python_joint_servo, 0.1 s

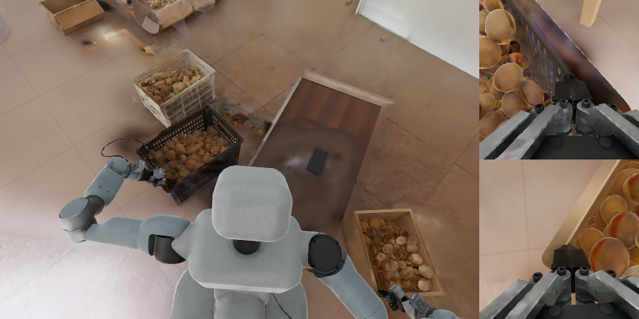R joints -132 46 71 60 20 37 -65, -36 -621 184, 40 35 -85, 67 -74 1, 0. L joints 36 -16 25 -70 -39 -21 68, 388 373 269, 12 -73 -67, -99 -17 1, 0. Camera -171 17 1520, 50 2 -86, 7 -100 1
right.servo_j([-2.297, 0.810, 1.245, 1.040, 0.349, 0.651, -1.133])
right.gripper.move(0.000)
left.servo_j([0.624, -0.271, 0.433, -1.214, -0.681, -0.364, 1.183])
left.gripper.move(0.000)

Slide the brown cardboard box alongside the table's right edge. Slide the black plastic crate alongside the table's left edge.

right.servo_j([-2.307, 0.832, 1.226, 1.068, 0.337, 0.645, -1.163])
left.servo_j([0.654, -0.255, 0.446, -1.282, -0.684, -0.354, 1.156])
